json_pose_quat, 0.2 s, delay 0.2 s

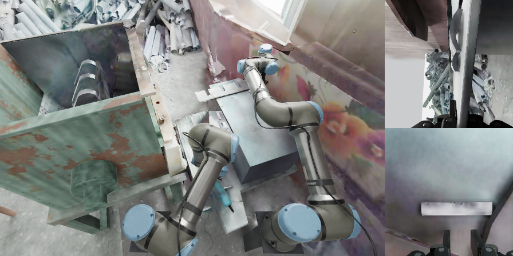R 915 -371 59, 5 -7 -100, 71 70 -1, 26. L 607 -34 -12, 100 8 4, 4 -3 -100, 7. Camera -127 66 920, 62 3 -79, 1 -100 -3
{"right": {"position": [0.915, -0.371, 0.059], "rotation": [0.034, 0.385, 0.922, -0.022], "gripper": 0.026}, "left": {"position": [0.607, -0.034, -0.012], "rotation": [0.520, -0.518, 0.461, -0.498], "gripper": 0.007}}

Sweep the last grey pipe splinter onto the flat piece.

{"right": {"position": [0.915, -0.373, 0.047], "gripper": 0.040}, "left": {"rotation": [0.521, -0.519, 0.461, -0.497], "gripper": 0.000}}
